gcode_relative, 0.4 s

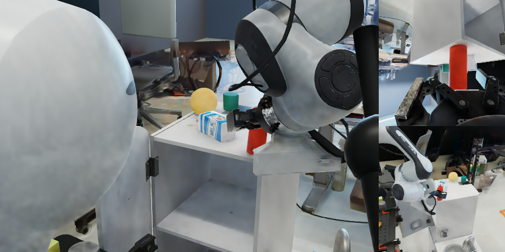R 621 98 55, 63 60 -50, -69 73 0, 80. Camera -92 -243 341, 77 54 -35, 58 -82 0

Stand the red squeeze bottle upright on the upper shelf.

G91 G1 X-0.1 Y-0.2 Z-0.5 A0.0 B0.0 C0.0 S79.6
